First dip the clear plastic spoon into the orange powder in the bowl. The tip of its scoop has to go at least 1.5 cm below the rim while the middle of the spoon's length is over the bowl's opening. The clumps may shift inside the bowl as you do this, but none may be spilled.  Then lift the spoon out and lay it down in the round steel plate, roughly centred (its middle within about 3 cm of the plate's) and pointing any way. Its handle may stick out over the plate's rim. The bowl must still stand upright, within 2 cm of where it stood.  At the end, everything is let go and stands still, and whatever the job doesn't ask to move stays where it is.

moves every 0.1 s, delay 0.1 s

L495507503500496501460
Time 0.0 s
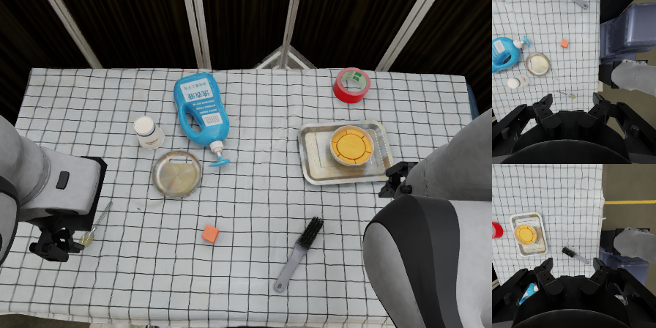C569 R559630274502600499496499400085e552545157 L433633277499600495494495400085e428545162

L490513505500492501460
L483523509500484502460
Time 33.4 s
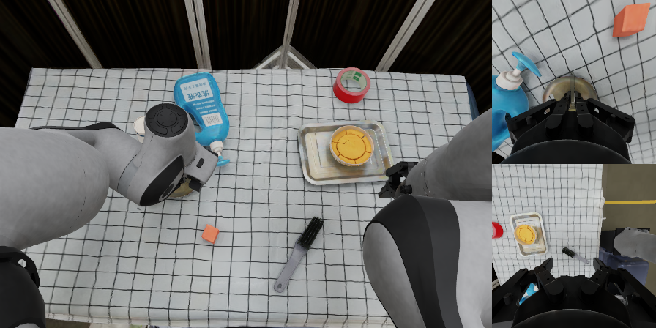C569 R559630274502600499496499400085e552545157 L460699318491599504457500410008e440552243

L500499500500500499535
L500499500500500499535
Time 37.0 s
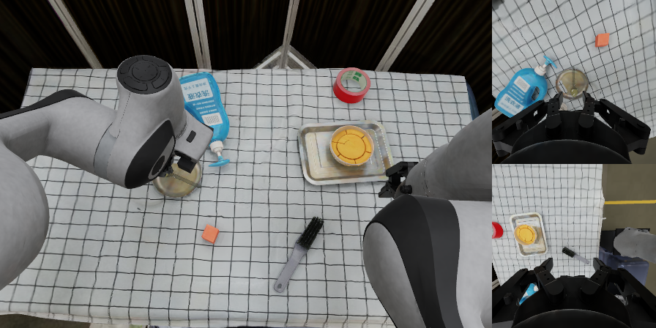C569 R559630274502600499496499400085e552545157 L460669319491600504456500410043e435541222

hold
hold
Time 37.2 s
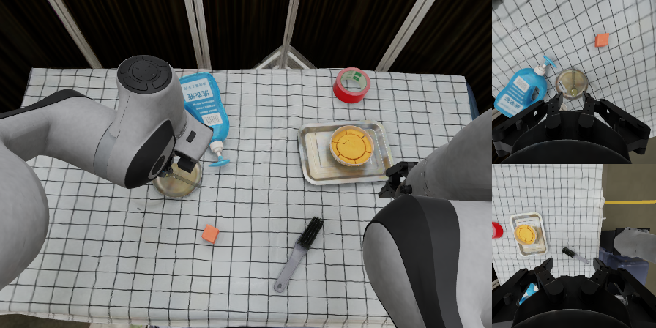C569 R559630274502600499496499400085e552545157 L460669318491600504456500410043e435541222

hold
hold
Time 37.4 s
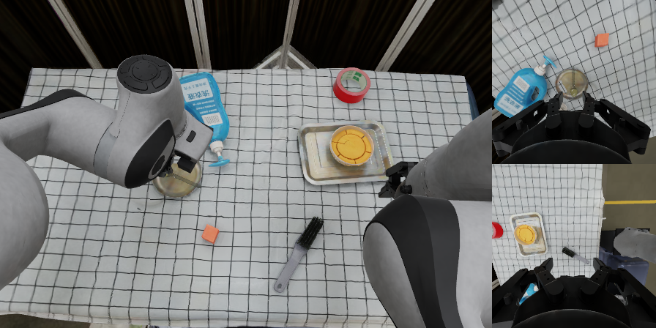C569 R559630274502600499496499400085e552545157 L460669319491600504456500410043e435541222

done
